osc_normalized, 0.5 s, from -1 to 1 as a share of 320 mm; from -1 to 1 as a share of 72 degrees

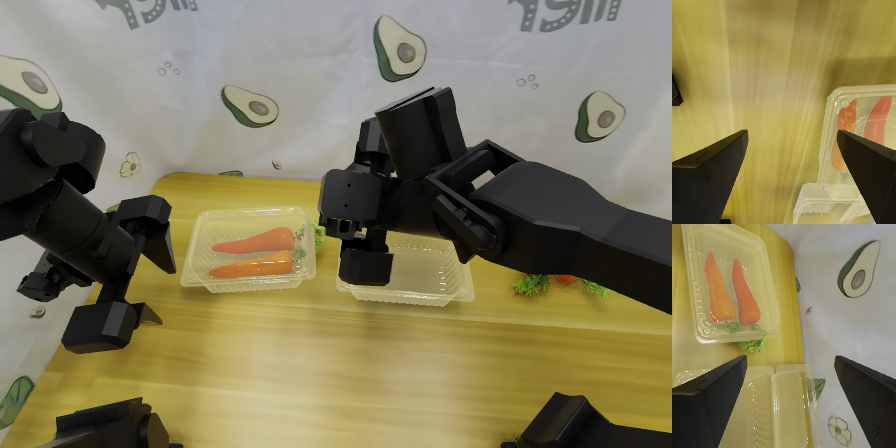R 282 -6 184, 62 49 -61, 75 -15 65, 70. L 182 230 121, 5 -21 -98, 100 3 5, 70. Camera -48 6 530, 64 0 -76, 0 -100 0

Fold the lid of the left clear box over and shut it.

[-0.006, -0.011, 0.026, 0.000, 0.000, 0.000, -0.61, 0.000, 0.000, 0.000, 0.000, 0.000, 0.000, -0.64]
